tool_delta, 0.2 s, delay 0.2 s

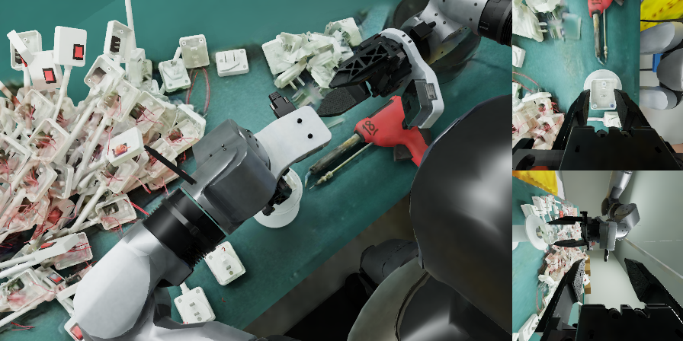R 76 591 293, -79 -17 -59, 15 -99 8, 57. L 19 675 224, 27 95 17, 54 0 -84, 34. Camera 770, -1 94 33, 100 1 0

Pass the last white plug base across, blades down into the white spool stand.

R500500500500500500501 L497502510499500499494
